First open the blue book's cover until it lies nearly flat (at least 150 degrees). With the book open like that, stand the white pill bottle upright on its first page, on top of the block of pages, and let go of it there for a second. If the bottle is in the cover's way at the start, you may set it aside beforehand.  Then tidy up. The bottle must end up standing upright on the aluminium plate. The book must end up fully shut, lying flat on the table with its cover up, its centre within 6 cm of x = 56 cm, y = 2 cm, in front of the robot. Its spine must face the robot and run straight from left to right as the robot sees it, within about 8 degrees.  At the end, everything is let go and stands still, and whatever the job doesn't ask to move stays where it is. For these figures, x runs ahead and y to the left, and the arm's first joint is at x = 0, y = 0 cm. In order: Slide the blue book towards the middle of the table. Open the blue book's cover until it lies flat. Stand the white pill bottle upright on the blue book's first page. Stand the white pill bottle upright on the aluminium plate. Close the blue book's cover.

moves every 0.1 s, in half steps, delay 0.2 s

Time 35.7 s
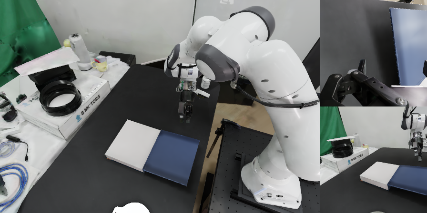C548 R534694385492564423454430446084e550565355

R539500583512482492500
R542500588514480493500
R546498599518478491500
R539500581514480493500
R541500583512480490500
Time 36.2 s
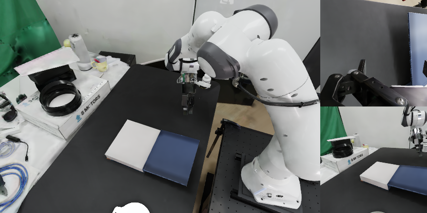C548 R540692399499572430457437435084e551564357

R544502588514480491500
R550502600516478489500
R542506584512482490500
R544506586512482490500e502528531
R545506593514480489500e502530533
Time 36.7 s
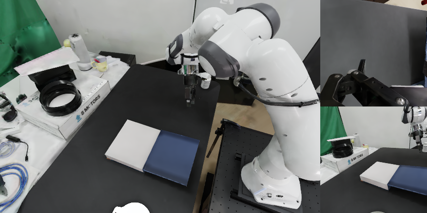C548 R545689413505579439462446425084e553564358

R549504603516478489500
R541506583512480490500
R540506585513480488500
R545506593514480489500
R549504603517478487500
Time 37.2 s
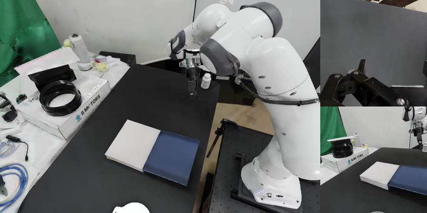C548 R550687426511586449467455417084e554564360

R542506586513482488500
R544506588513482486500
R547506593513480486500
R549504603517478485500
R542506586513482486500
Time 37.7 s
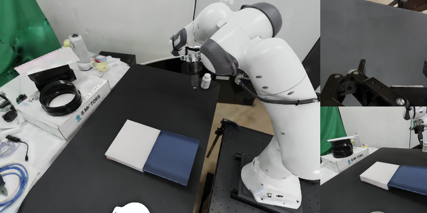C548 R556685439515591460473465410084e555565362

R542506588513482486500e503536535
R545504593513480486500e505538538
R546504605515478487500
R538508585511482488500
R538508587513482488500
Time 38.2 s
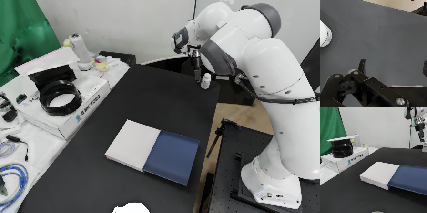C548 R562682455521594474480478404084e556567364

R541508594515480487500
R544506598515480487500
R539506583511482486500
R538508577509484485500
R533510572509486485500
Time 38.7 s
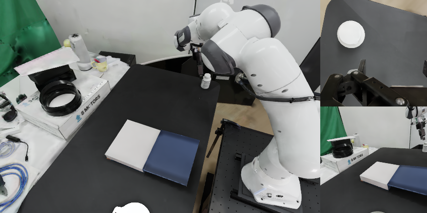C548 R567680468523596486487489402084e557568367

R531512567509486485500
R529512561507486487500
R526514552505488487500
R526514546503488486500
R524514544502490488500
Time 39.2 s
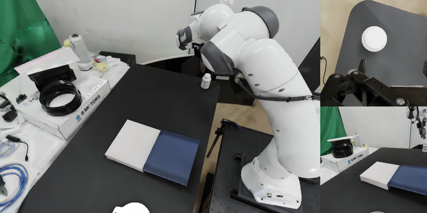C548 R570678477525597494491496400084e558570369

R522514541500490488500e507532528
R522514541500490488500
R520516541500490488500
R515518536500490490500
R513522529500492490500
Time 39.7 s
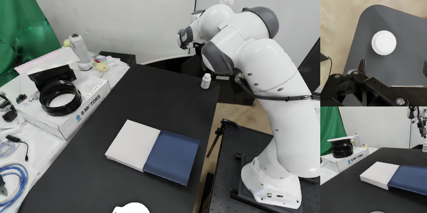C548 R573677481527596498494500400084e559571370

R510522522498492489500
R508524520498494489500
R509522518496494491500
R509522518498494491500
R506518520498494491500
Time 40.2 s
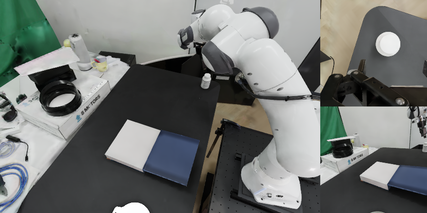C548 R573677483527596499495501400084e559572371

R503510517499496494500
R497500514
R495494505
R494490499
R497492495
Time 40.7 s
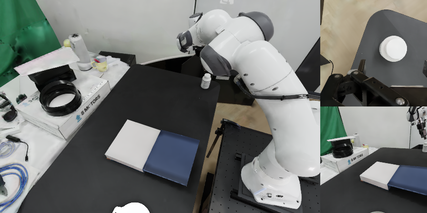C548 R575681485532595500498500400084e559575373

R499494494
R501496494
R501496494
R501496494
R501496494
R501496494
R501496494
R499496494
R499498494
R501500494
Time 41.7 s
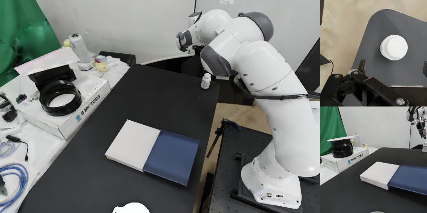C548 R574680486531595499498500400084e559576374

R501500494
R501502494
hold
hold
R496500499
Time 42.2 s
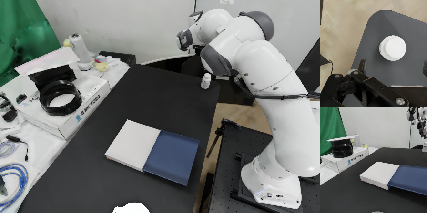C548 R575680485531595499497500400084e559575373

R496500501
R503528495
R511558488
R515572487
R522580492
R526578501
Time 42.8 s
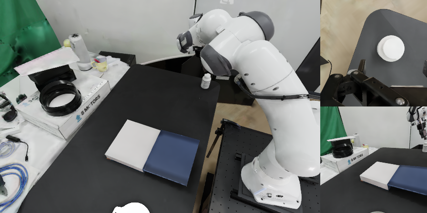C548 R575683483531595498498499400084e559575373

R527574509
R524568515
R518554520
R512548521
R508544520
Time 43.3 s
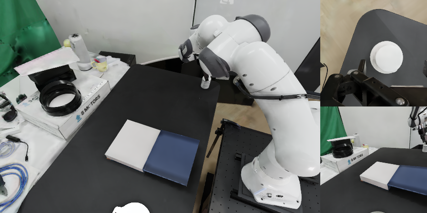C548 R579694480533594498498499400084e558578374

R504542521
R504542521
R506542522
R506542522
R506542522
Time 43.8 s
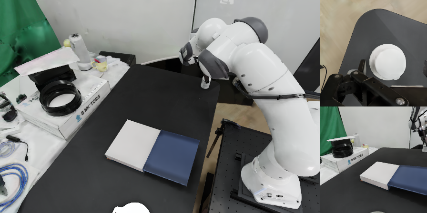C548 R580698480533594498498499400084e558580375

R504536523
R504530523
R501526525
R501524525
R501522525
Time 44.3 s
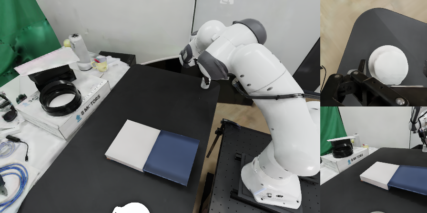C548 R581701479533594498498499400084e558581376

R501522525501500506460
R502520523501498504460
R500514520500498502460
R499508514500498500460
R497504505500498500460
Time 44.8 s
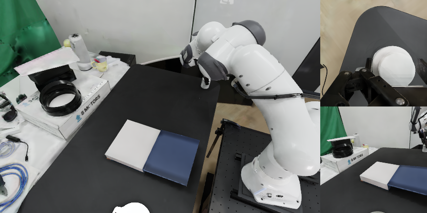C548 R581703481531595499497500400062e558583377

R496504497498500500460
R499504494498500500460
R499504494
R499504494
R499504494
R499504494
R499504494
R499504494
R499504494
R499504494
R499504494
R499504494
R499504494
R499504494
R496456491
R494406489
R477366471498504500490
R463336450498506500490
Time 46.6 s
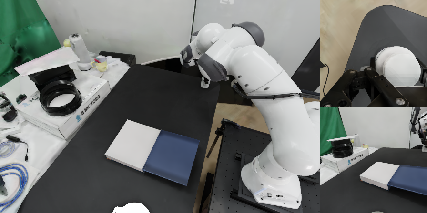C548 R581702484531595500498500400056e559584377

R466366446
R462406425498510500490
R461448409496514497490
R459468396497516495490
R469474408497514493490e493436442
